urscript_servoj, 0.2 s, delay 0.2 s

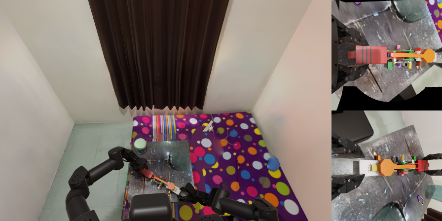R joints -51 -82 101 -124 -47 9 2, 298 -179 38, 32 59 -74, 87 -50 -2, 43. L joints -63 38 -84 -81 8 6 -66, 434 81 51, -20 -44 -88, -89 45 -2, 48. Camera -40 -46 1335, 65 -2 -76, 0 -100 2
servoj([-0.8923, -1.4368, 1.7680, -2.1724, -0.8225, 0.1546, 0.0350]) # right
rq_move(153) # right
servoj([-1.1043, 0.6709, -1.4673, -1.4138, 0.1480, 0.1132, -1.1502]) # left
rq_move(142) # left

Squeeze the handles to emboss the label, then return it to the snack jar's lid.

servoj([-0.8905, -1.4379, 1.7702, -2.1682, -0.8192, 0.1554, 0.0379]) # right
rq_move(255) # right
servoj([-1.0806, 0.6508, -1.4569, -1.3231, 0.1706, 0.0226, -1.1529]) # left
rq_move(249) # left
